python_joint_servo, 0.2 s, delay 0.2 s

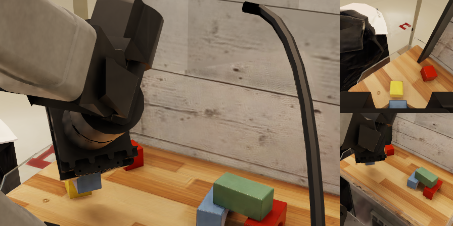R joints 7 57 20 -6 -34 -29, 237 109 54, 53 64 -56, 78 -63 2, 25. Camera -205 -241 390, 80 43 -42, 48 -88 0
arm.servo_j([0.127, 1.003, 0.353, -0.100, -0.599, -0.505])
arm.gripper.move(0.025)

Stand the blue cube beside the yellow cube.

arm.servo_j([0.133, 1.047, 0.313, -0.036, -0.582, -0.483])
arm.gripper.move(0.000)
